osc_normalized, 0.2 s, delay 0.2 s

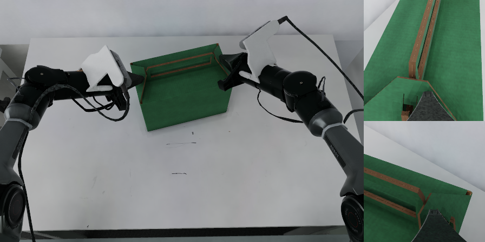R 458 -93 208, 67 58 -46, 65 -76 -1, 0. L 408 111 200, 39 -75 -53, -89 -46 0, 0. Camera 4 -3 850, 42 1 -91, 0 -100 -1

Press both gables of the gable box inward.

[0.005, -0.057, -0.009, 0.003, 0.004, 0.007, 1.00, -0.020, 0.064, -0.014, 0.000, 0.000, 0.000, 1.00]
